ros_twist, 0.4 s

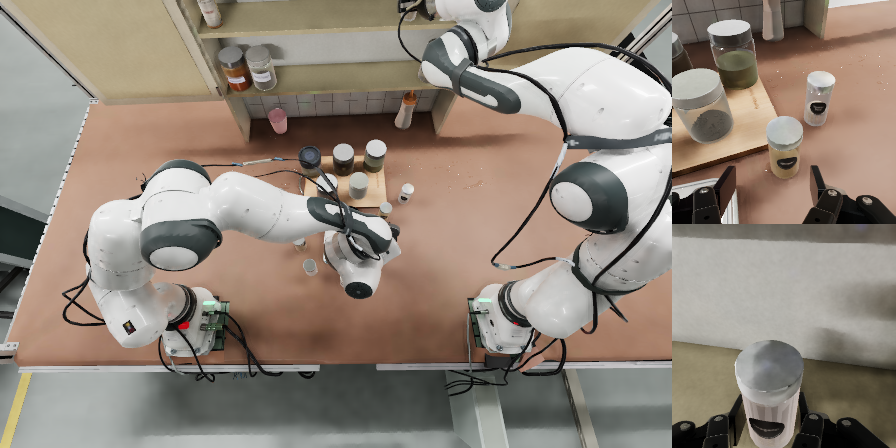R 760 -187 529, 82 19 -54, 23 -97 0, 43. L 276 -121 113, 76 -27 -59, -35 -94 -1, 65. Camera -92 24 1048, 36 1 -93, -1 -100 -1

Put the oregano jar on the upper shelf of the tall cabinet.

right_twist: {linear: {x: 0.000, y: 0.000, z: 0.000}, angular: {x: 0.00, y: 0.00, z: 0.00}}
right_gripper: {position: 0.021}
left_twist: {linear: {x: 0.002, y: 0.000, z: -0.002}, angular: {x: 0.01, y: 0.00, z: 0.00}}
left_gripper: {position: 0.065}
